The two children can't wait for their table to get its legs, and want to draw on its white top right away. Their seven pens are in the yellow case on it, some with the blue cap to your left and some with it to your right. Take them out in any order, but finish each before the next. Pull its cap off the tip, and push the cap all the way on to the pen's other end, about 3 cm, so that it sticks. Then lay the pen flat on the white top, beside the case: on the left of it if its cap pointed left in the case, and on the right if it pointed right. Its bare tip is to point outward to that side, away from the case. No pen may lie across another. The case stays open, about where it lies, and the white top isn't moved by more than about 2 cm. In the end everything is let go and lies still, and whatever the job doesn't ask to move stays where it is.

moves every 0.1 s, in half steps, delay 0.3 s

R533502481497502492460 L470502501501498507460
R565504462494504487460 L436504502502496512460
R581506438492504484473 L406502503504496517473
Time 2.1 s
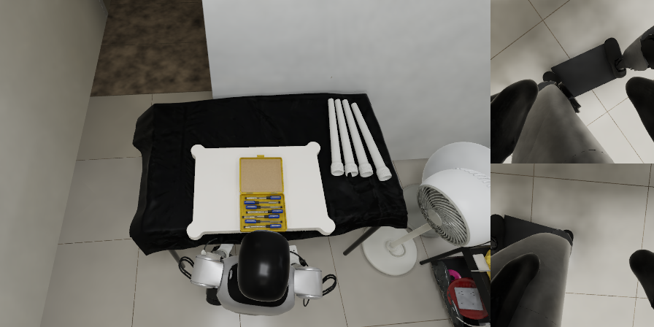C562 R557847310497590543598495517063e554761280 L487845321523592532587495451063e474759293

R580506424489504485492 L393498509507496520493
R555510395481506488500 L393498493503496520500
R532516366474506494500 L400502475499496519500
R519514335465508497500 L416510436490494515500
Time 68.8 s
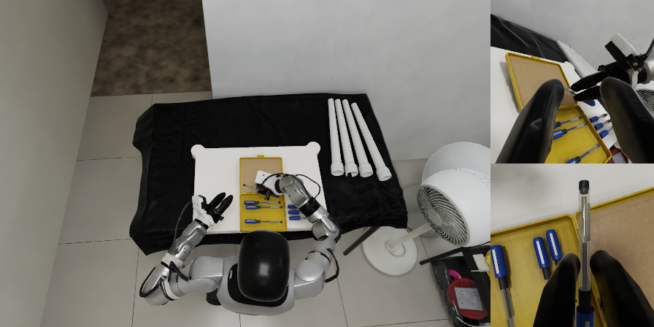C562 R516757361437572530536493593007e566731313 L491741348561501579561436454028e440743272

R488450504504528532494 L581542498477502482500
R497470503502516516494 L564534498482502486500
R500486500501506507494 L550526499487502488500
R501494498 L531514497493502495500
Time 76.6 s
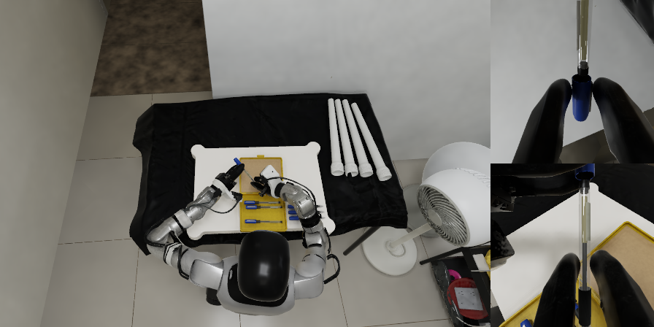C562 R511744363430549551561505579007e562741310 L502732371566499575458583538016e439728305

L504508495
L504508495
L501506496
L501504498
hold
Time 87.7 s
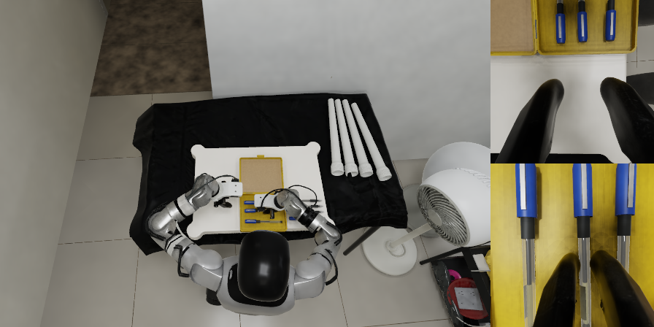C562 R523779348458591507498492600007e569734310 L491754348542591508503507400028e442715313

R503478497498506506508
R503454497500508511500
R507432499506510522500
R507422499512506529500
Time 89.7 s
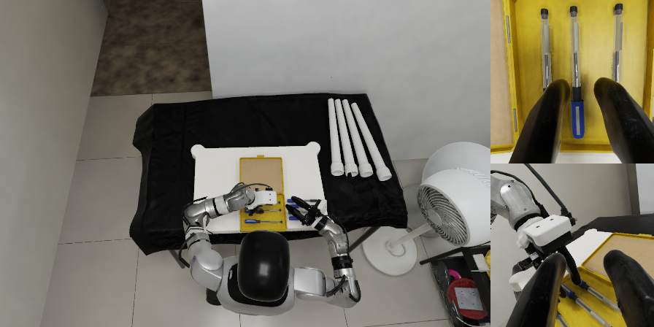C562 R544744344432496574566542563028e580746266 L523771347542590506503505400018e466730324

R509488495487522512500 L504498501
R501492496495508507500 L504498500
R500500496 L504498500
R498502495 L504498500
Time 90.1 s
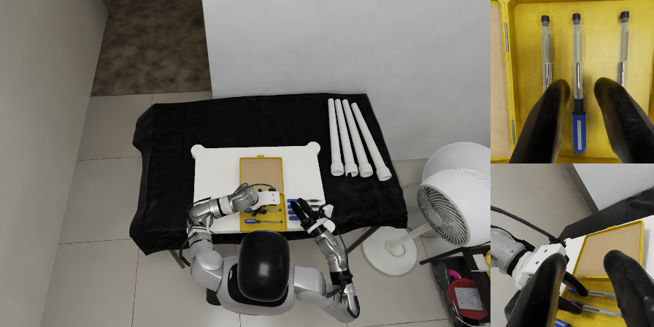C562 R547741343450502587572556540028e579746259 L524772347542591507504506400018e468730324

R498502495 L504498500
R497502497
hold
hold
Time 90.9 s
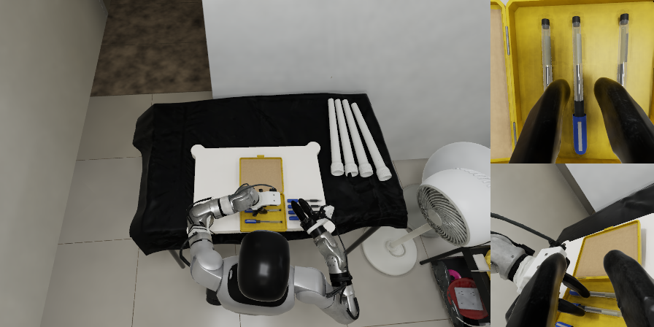C562 R547741343451502587572557539028e578746259 L524772347542591507503507400018e469731324

L503532503500498500500
L503540503
L499538504
L497528503
L497522501
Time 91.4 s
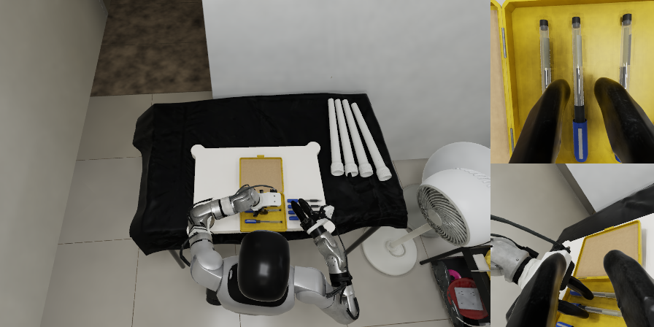C562 R547741343451502587572557539028e578746259 L525776347542590508503507400018e469732324

L498516499
L499510497
L497508497
L497506497
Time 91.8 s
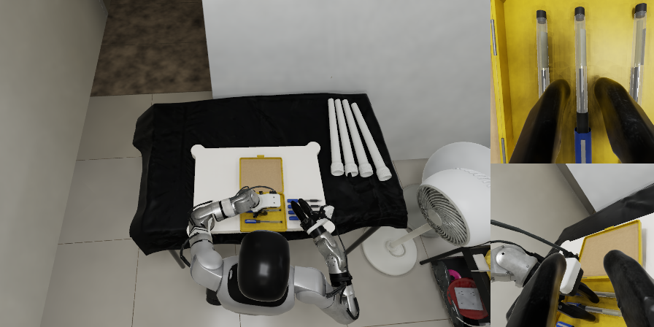C562 R547741343451502587572557539028e578746259 L525779348542590508503508400018e469734323

L497506497500498500482
L499504497500498500482
L500484500499498497493
L499468502498496495493
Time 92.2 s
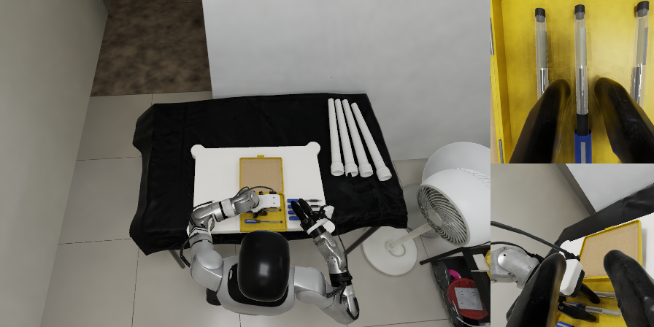C562 R547741343451502587572557539028e578746259 L525779348542590509504508400007e469734323

L500438504498492488493
L503418508500490483493
R491504501499500504500 L505400519502480468493
R481508503495500507500 L508392527503472456493
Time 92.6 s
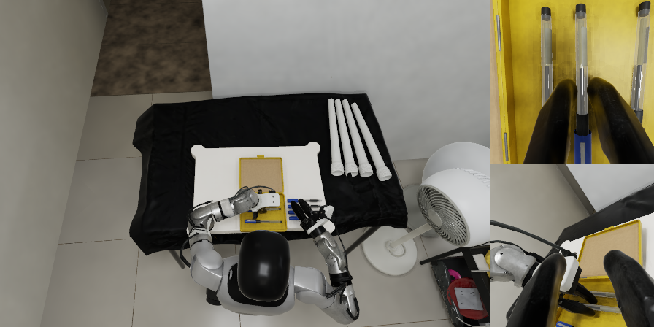C562 R547741343451502587572557539028e578747259 L524775349543590510506508401007e468733323

R462514508491500511500 L508390538504462441493
R448518511490500515500 L505394545505458433493
R428528514487500523500 L504410545506460438493
R413536517483500526500 L502420542507464445493
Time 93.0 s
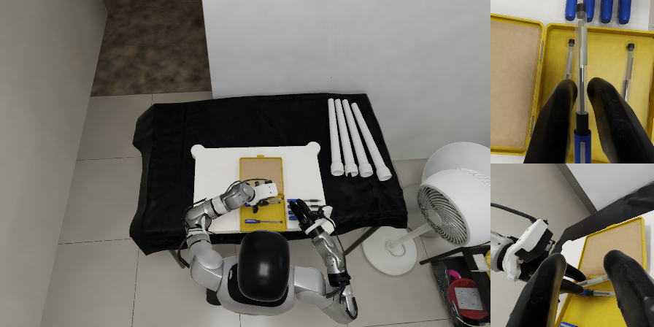C562 R544742343451502587570561538028e576749260 L525759353560578519523506403007e466734322

R413536517484498524500 L501436535506472459493
R421538514483498521500 L500452526504480469493
R438532509485498516500 L498472514502490484493
R447526509489498511500 L501488503500498494493
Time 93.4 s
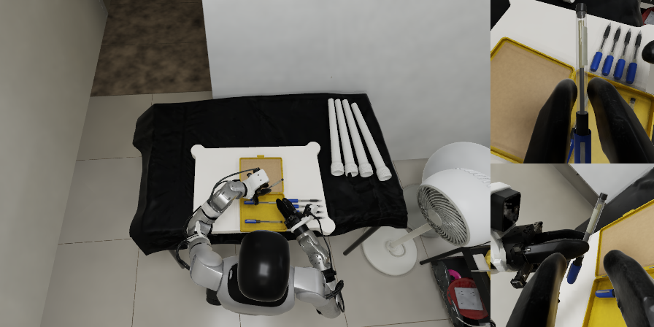C562 R530746346451500587557575532028e568755264 L525746360576553537545497411007e466740318

R468516504494498504500 L501496496
R482510501 L504498495
R492502499 L504498495
R494500500 L504498495
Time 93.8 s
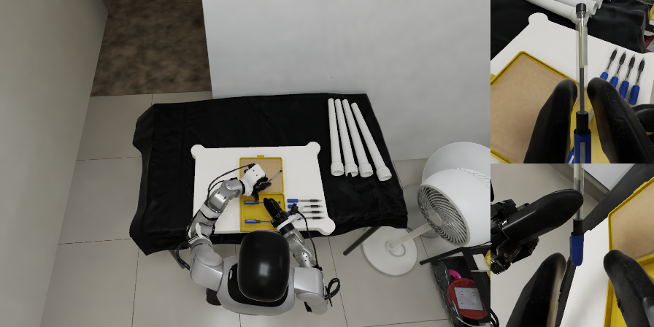C562 R522751347451502587550582526028e561759266 L525743362577548541550495413007e467742318

R494500500 L503498497
R492500499
R494500500
hold
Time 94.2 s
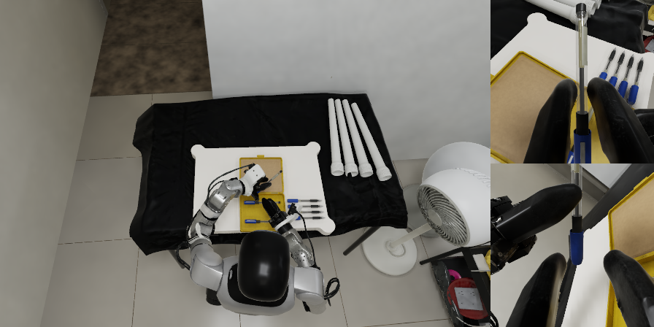C562 R522751347451503587551582526028e560759266 L525743362578548541549494413007e467742318

hold
hold
hold
R491498511
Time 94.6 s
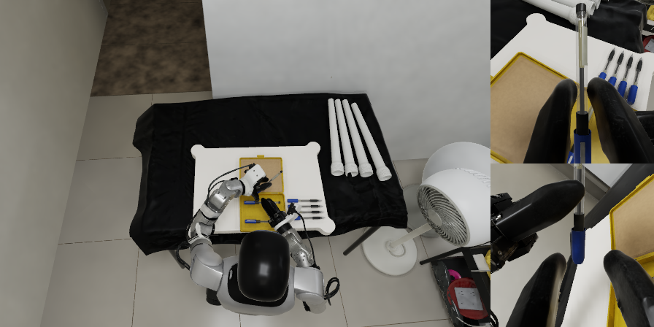C562 R521751348450503586551582527028e560760268 L525742362578548540549495413007e467742318

R485494522
R481496531
R479500530499500502500
R481502531
R484504530
R488504523
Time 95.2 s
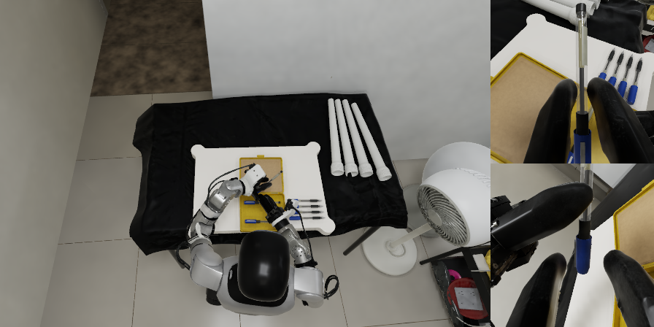C562 R518750352450502586551582528028e559760272 L525742362578548540549495413007e467742318

R491504516
R496502509500502500471
R498498506500502500471
R499498502500502500485
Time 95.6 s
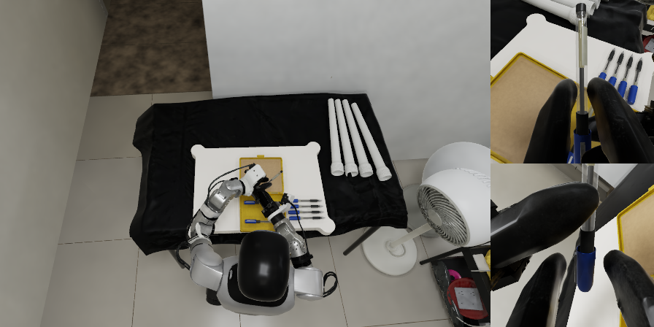C562 R515750356450503586551582527028e556761276 L525742362578548540549495413007e467742318

R501498503500500500485
R496502499500500500485
R491506496
R478516489
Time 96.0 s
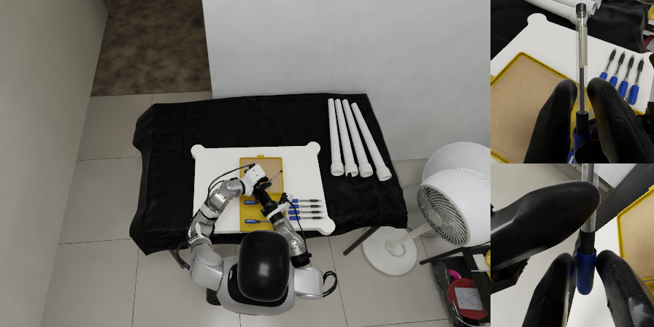C562 R515750357450503587551582527016e556761277 L525743362577548541549495413007e467742318

R470526484
R461532478
R460532475
R474518472509500489490
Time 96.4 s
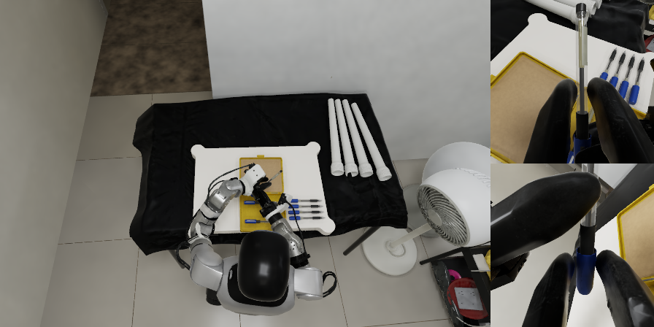C562 R513752356450503587551582526016e554761275 L525743362577548541549495413007e467742318

R493508469517500474490
R523488468537498440490
R546470467555498412490
R564452487567498393490
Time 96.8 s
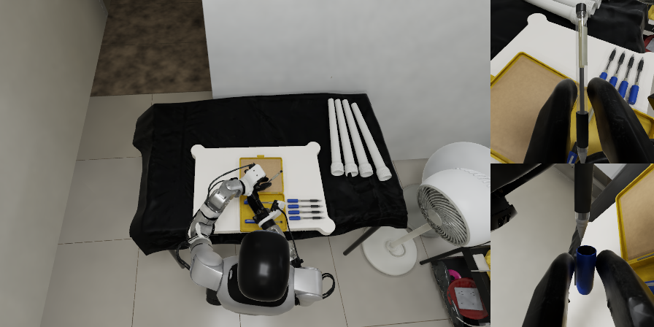C562 R509758351451505587560574530016e556761271 L525743362577548541549495413007e467742318

R572434509571498388490
R581424535572498385490
R593422546571502382490
R595422553571504384490
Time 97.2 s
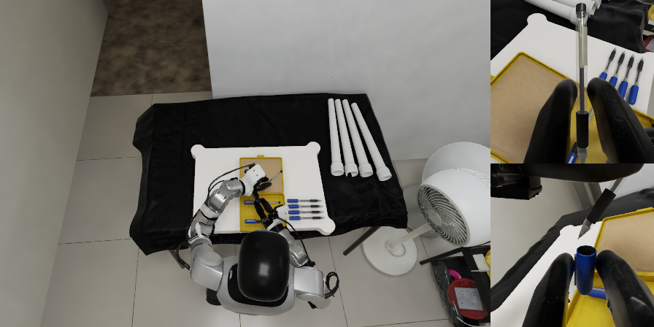C562 R519752349450503587586519548016e567756272 L525743362577548541549495413007e467742318

R593422557572504385490
R585428558573504383490
R574436556573504383490
R554450554574504381490
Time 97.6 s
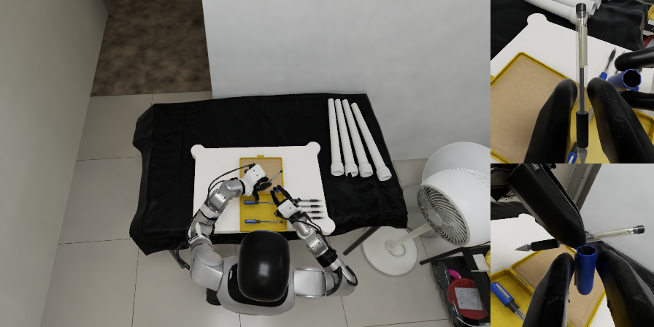C562 R534738357450502586569440542016e582743280 L525743362578548541549495413007e467742318

R535466553570504379490
R514482546566504384490
R503498540560504393490
R498502527551504417490
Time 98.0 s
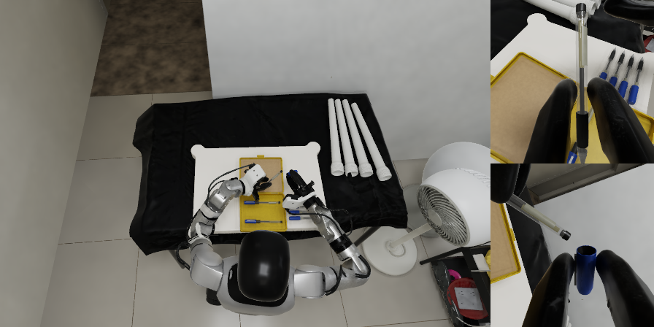C562 R542727367449499586500400499016e587732287 L525743362578548541549495413007e467742318

R493504517538504438490
R495500507524506467490
R497494503515506484490
R502486501508504497490
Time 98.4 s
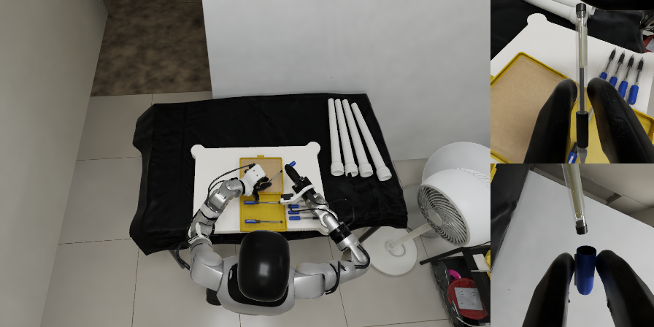C562 R539730370448502586457413476016e586729291 L525743362578548541549495413007e467742318

R507484503506504500490
R511484504504504500490
R511484504
R509484506
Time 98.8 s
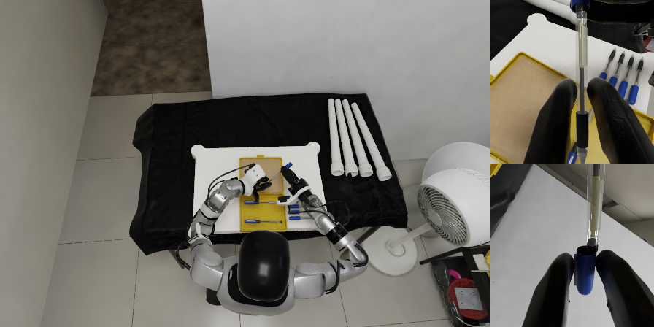C562 R537731370449502586451417473016e586730292 L525743362578548541549495413007e467742318

R510484506
R509484506
R507486503
R507490503
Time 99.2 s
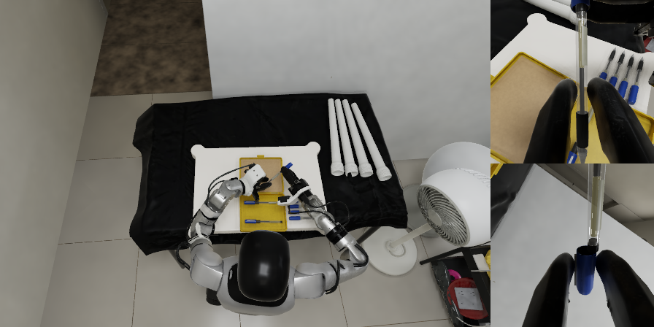C562 R537731370449502586451417473016e586730292 L525743362578548541549495413007e467742318

R504494501
hold
hold
hold
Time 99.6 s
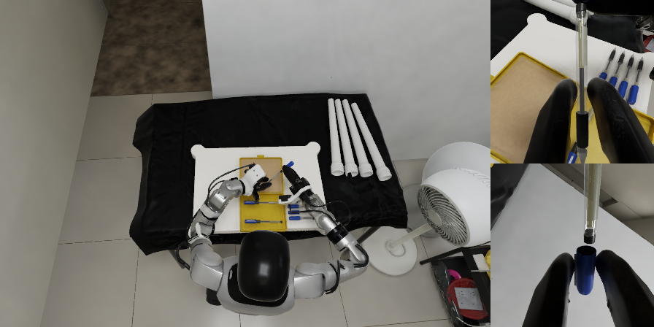C562 R538729370450500587450418472016e586730292 L525743362578548541549495413007e467742318

R496500499500498500490
R494502498501496498490
R493504497
R493506497
R493508497
R491510496
R488512493
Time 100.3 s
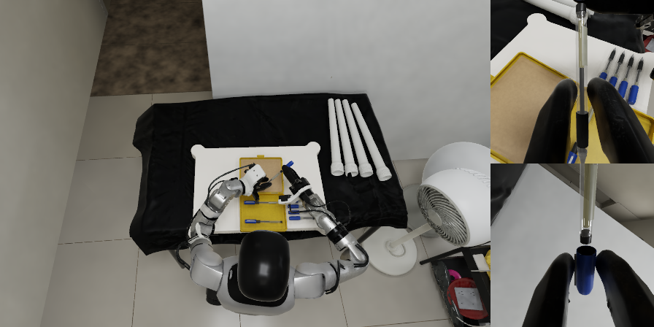C562 R538729370449500586450419471016e586730292 L525743362578548541549495413007e467742318

R486516492
R490514494
R493512497
R495510496
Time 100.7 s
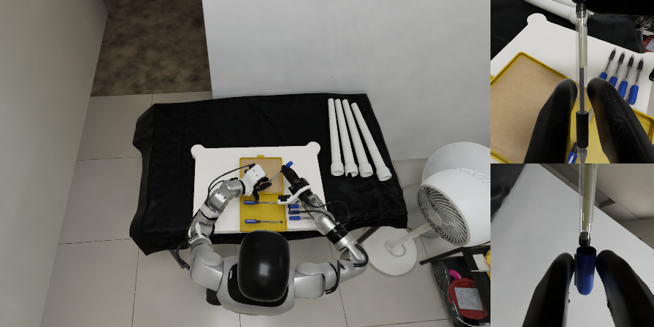C562 R537729370450499586450419470016e586730292 L525743362578548541549495413007e467742318

R495510496
R495510496
R494510498
R494508498
R496504499
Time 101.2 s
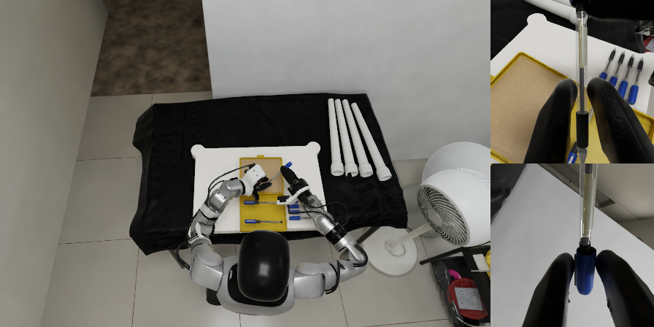C562 R537730370449500586450419470016e586731292 L525743362578548541549495413007e467742318

hold
hold
hold
R493506495
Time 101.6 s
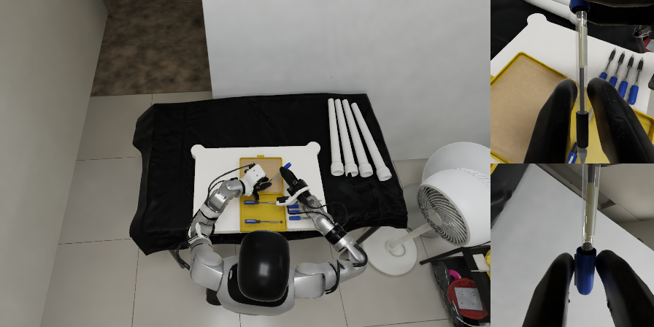C562 R536731369449500586450419471016e585731292 L525743362578548541549495413007e467742318

R487510490
R479516487
R476518486
R470522484
R472520484
R477518487
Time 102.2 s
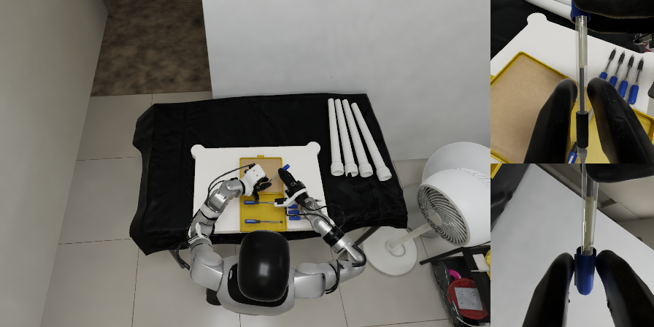C562 R533733367450500586450418471016e585734292 L525743362577549541549495413007e467742318

R479516487
R490508494
R495502496
R495504496
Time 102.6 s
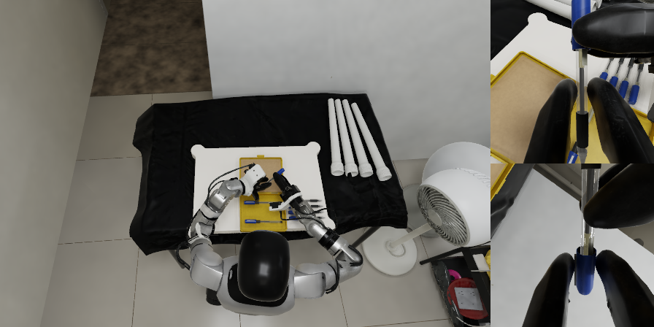C562 R530735366450499587450418471016e584736292 L525743362577549541549495413007e467742318

R495502496
R494502498
R494502498
R494502498
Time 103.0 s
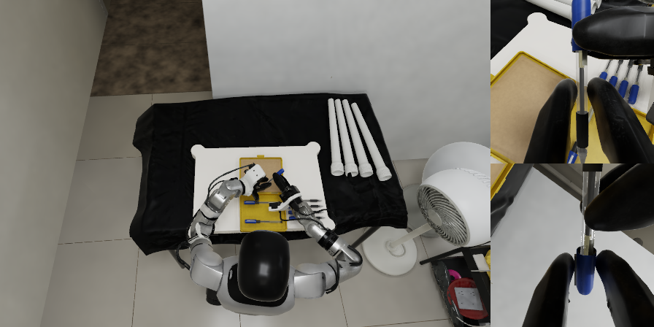C562 R530735366450499587450419470016e583736292 L525743362577549541549495413007e467742318

R494502498
R496502499
R496502499
R496502499
R496502499
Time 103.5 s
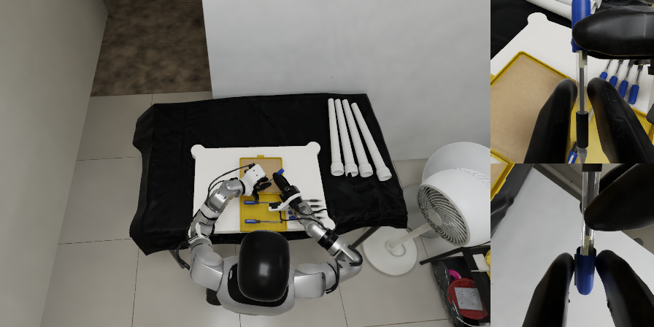C562 R530735366450500587450419471016e583736292 L525743362577549541549495413007e467742318

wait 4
R500500500500500500514
R502498501500500500514
R512496486500500500511
R532488479501506503500 L496506500
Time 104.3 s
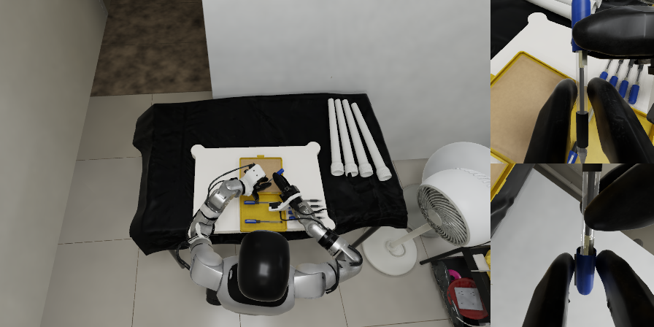C562 R529736365448501586450419470022e584736291 L525742362578548541549495413007e467742318

R536484476496508516500 L481510494497504514493
R532480480489508528500 L466512488497512525493
R528482483479508546500 L443520475494526547493
R529484486471508555500 L428528465487536564493
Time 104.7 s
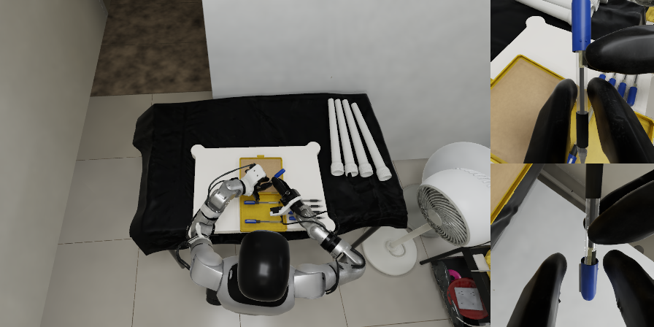C562 R531737361447503584453416473028e586735287 L524742362577550540548497412007e464737319

R529486486463508569500 L405542453483546575493
R531488487456508577500 L391552445480548576493
R532490485452508582500 L382566446483544564493
R530492484451508584500 L386566450489538549493
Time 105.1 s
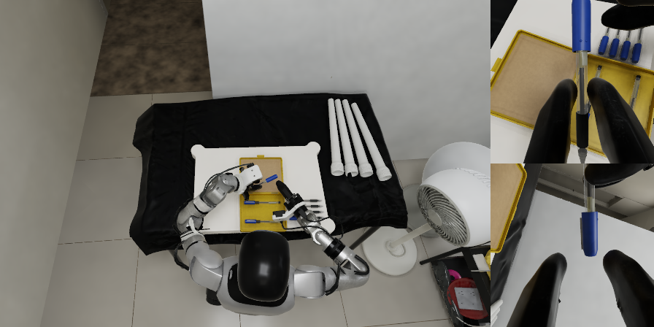C562 R534736357447501585486401492028e587735282 L510745356559578522525509404007e454725320

R530494484449508583500 L394572457497526525493
R528496485449508583500 L405574462502516505493
R526498484449506583500e489524463 L423580471510508487493
R524504484449504583500e485526462 L435578485516502476493
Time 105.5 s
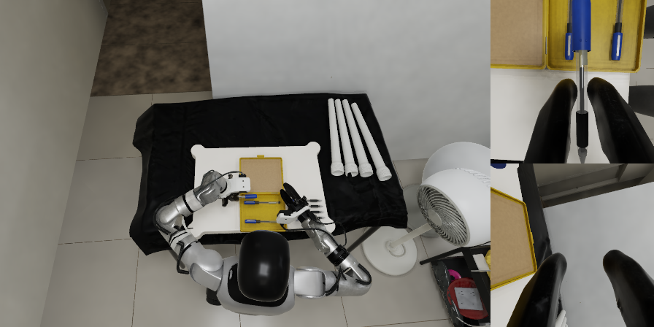C562 R538736353449501586536409522028e587737275 L490758347539592505503504400007e443716312

R526504483450504581500 L461570495517502474493
R525506482448502580500 L472560506517498479493
R521510480447500582500 L478542511513498490493
R519512480445500583500 L480532507509498499493
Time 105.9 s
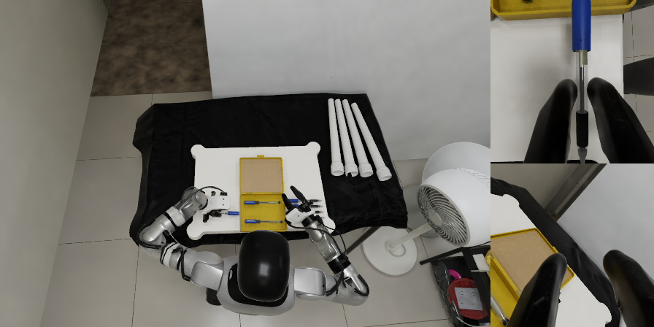C562 R541737350450499587571442540028e585740270 L480773341547588506502506400007e436719302

R518516477445498583500 L484520507
R516516476445498583500 L486516503
R513516477450498575500 L488510502
R508514480456496566500 L488506502
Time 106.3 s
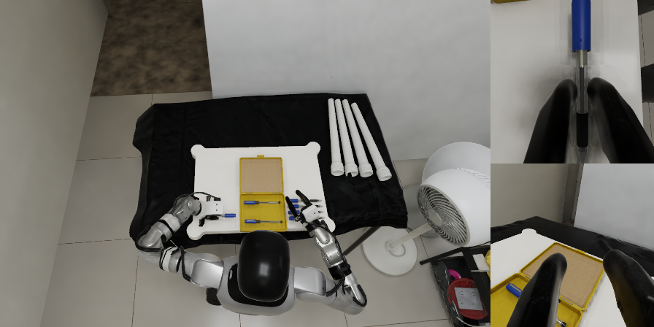C562 R545738347452499588588498548028e583742264 L479778342552585511501512401007e435722298

R505514483464494552500 L488504502499496502514
R502514486468494543500 L487504499499496502511
R500516489477496525500 L489504500499496502508
R499514493487496510500 L490502503
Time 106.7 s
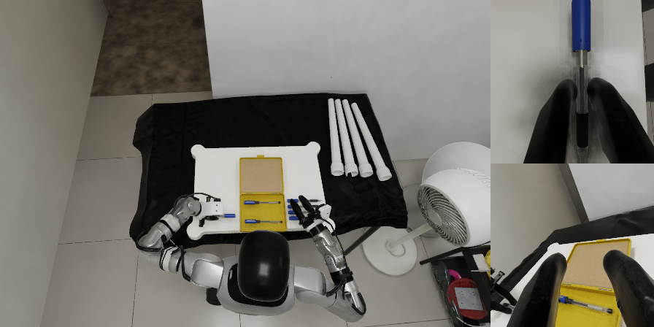C562 R547739344452499588578545543028e582742260 L479779342552585511501512401009e435723298

R498514495491498501500 L494498504
R498514495493496497500 L495498502
R496514494494496498500
R494514493494496498500
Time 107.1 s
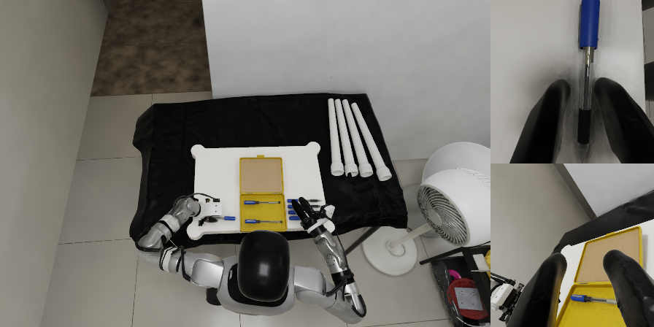C562 R547739343452499588572557540028e582742259 L477779342551585512503512401017e435723298

R498512495
R497508497
R499504497
hold
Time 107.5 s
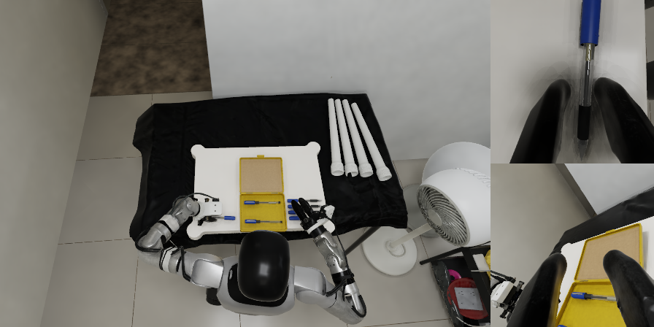C562 R547740343451501587572557540028e582742259 L477779342551585512503512401017e434723298

hold
hold
hold
L513478499
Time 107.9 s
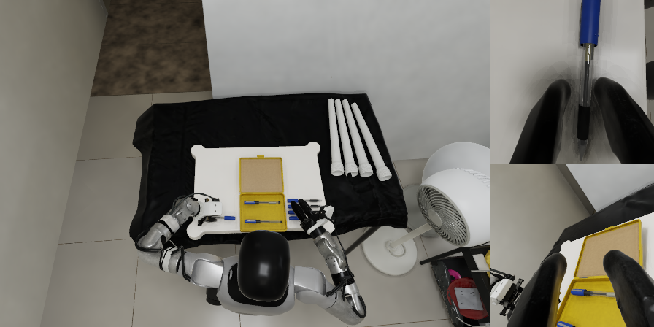C562 R547741342451502587572558539028e582742258 L477779342550586512503512401017e435722298

L527458498497500501500
L556440495495500502500
L575436489493500501500
L603450481491500505500
L624466477489500506500
L637498471485498509500
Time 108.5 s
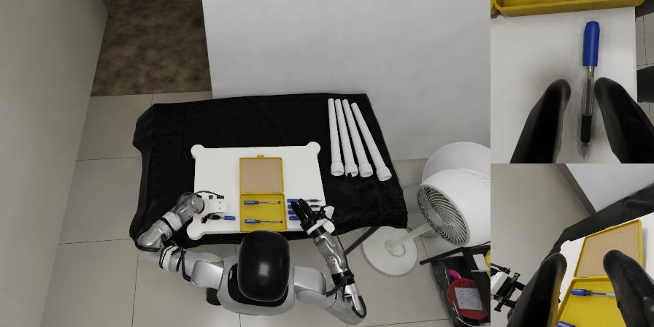C562 R547741342451502587572558539028e582742258 L485770342549586512502513401017e437721303

L633522470483496515500
L609538475485496516500
L585544487490494515500
L556538495496494511500
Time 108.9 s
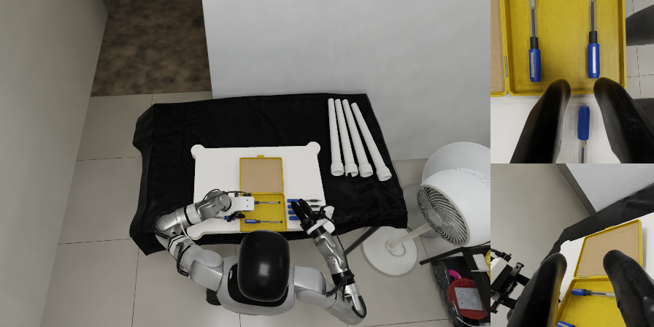C562 R547741342451502587572558539028e582742258 L511766338549587506500507400017e450727316

L546528497499498508500
L521514506502498505500
L511506504
L502500505
